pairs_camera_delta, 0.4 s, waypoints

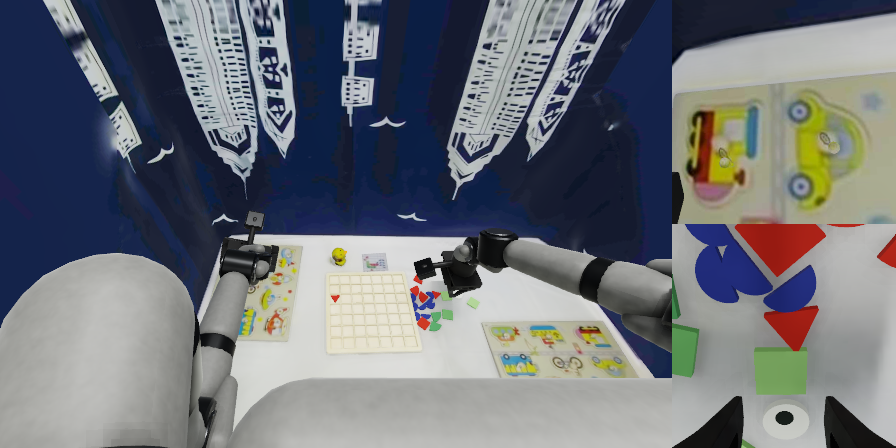R 294 165 773, -1 70 71, -5 -71 70, 34. L -225 76 814, -16 -3 99, 97 18 16, 89. Base. Camera 703, 0 -70 -71

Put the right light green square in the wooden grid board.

R: position x=+0 y=+17 z=+17 rotation rx=+0.1 ry=+0.2 rz=-0.1 grip=+1 | L: position x=+0 y=+0 z=+0 rotation rx=+0.1 ry=+0.0 rz=+0.0 grip=-1 | base forward=+0 left=+0 turn_left=+0.0
